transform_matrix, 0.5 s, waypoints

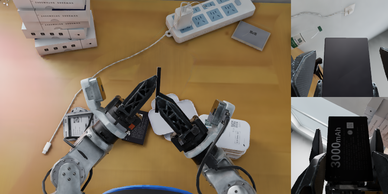R 303 -7 176, 65 65 40, 52 0 -85, 48. L 329 6 193, 64 -66 39, -52 1 85, 66. Camera 42 8 739, 42 2 -91, 4 -100 0
right matrix: 0.553 0.524 0.648 0.303 -0.759 -0.004 0.651 -0.007 0.344 -0.852 0.395 0.176; gripper: 0.048
left matrix: 0.565 -0.519 0.642 0.329 0.753 0.007 -0.658 0.006 0.337 0.855 0.395 0.193; gripper: 0.066

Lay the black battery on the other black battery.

right matrix: 0.549 0.522 0.653 0.304 -0.739 -0.061 0.671 -0.017 0.390 -0.851 0.352 0.174; gripper: 0.034
left matrix: 0.562 -0.519 0.644 0.326 0.756 0.006 -0.655 0.028 0.336 0.855 0.395 0.192
